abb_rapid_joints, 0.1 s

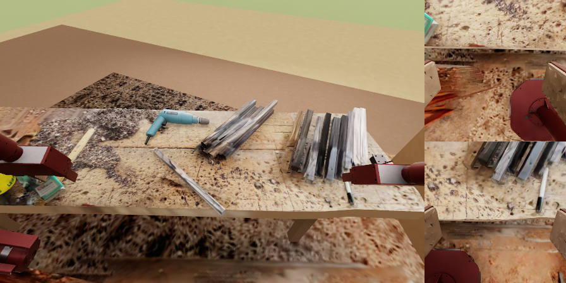R joints 142 -65 -83 -117 31 132 9, 451 -413 264, 53 1 -85, -2 -100 -2, 74. L joints 28 77 -68 -109 -37 139 -39, 447 417 270, 28 0 -96, -1 -100 0, 74. Base. Camera 129 0 728, 70 0 -71, 0 -100 1
T_ROB_R: MoveAbsJ [142.5,-64.7,-83.0,-116.6,30.9,131.5,8.8], vmax, fine, tool0;
T_ROB_R: g_MoveTo 74.0;
T_ROB_L: MoveAbsJ [27.8,77.1,-67.6,-109.2,-37.4,138.6,-39.1], vmax, fine, tool0;
T_ROB_L: g_MoveTo 74.0;
Set_base [0.0,0.0,0.0];

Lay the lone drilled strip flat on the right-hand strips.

Set_base [10.0,1.8,0.8];
